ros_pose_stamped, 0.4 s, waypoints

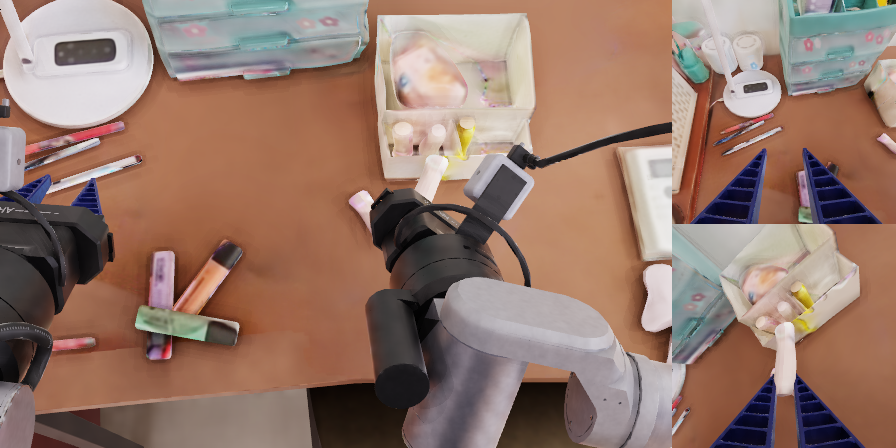R 432 -98 106, 74 -8 -66, -49 -74 -46, 17. L 438 207 224, 80 -15 -58, -19 -98 0, 37. Camera 141 16 873, 34 -4 -94, -11 -99 0
right_pose: {position: {x: 0.4318, y: -0.0981, z: 0.1065}, orientation: {x: -0.845, y: 0.344, z: -0.394, w: 0.113}}
right_gripper: {position: 0.0171}
left_pose: {position: {x: 0.4378, y: 0.2074, z: 0.2239}, orientation: {x: 0.885, y: -0.085, z: 0.456, w: 0.042}}
left_gripper: {position: 0.0368}

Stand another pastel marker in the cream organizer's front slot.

right_pose: {position: {x: 0.4564, y: -0.1028, z: 0.1267}, orientation: {x: -0.665, y: 0.640, z: -0.301, w: 0.239}}
right_gripper: {position: 0.0034}
left_pose: {position: {x: 0.4378, y: 0.2075, z: 0.2239}, orientation: {x: 0.885, y: -0.084, z: 0.456, w: 0.042}}
left_gripper: {position: 0.0358}
